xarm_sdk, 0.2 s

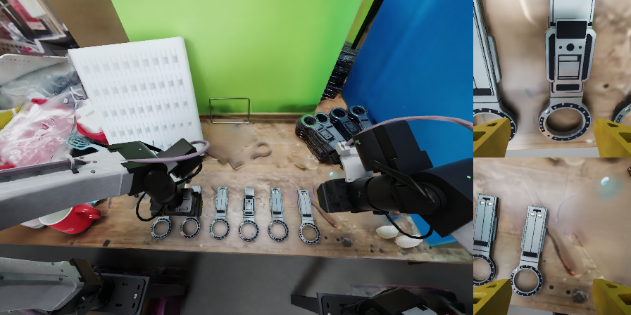R 232 -235 149, 36 7 -93, 21 -98 1, 57. L 198 147 55, -1 -5 -100, 5 -100 5, 62. Camera 38 -25 587, 54 6 -84, 8 -100 -2
right.set_servo_cartesian([231.8, -235.1, 148.8, 179.6, -21.3, 12.4])
right.set_gripper_position(516)
left.set_servo_cartesian([198.4, 147.0, 54.7, 177.1, 0.6, 3.0])
left.set_gripper_position(557)

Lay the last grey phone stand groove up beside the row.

right.set_servo_cartesian([231.9, -235.1, 148.8, 179.6, -21.2, 12.4])
right.set_gripper_position(520)
left.set_servo_cartesian([219.5, 203.8, 118.3, 177.3, -12.5, -4.8])
left.set_gripper_position(634)
